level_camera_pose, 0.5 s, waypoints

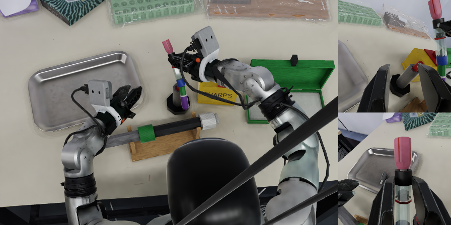R 13 708 540, -77 33 55, 64 36 68, 18. L -86 747 479, 51 16 85, 80 -45 -40, 31. Camera 908, 0 87 48, 100 0 0
R503677385423533555564536568018 L478687370551516585580455460031

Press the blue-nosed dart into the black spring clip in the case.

R536679382435559548552488585000 L478687370551516585580455461031
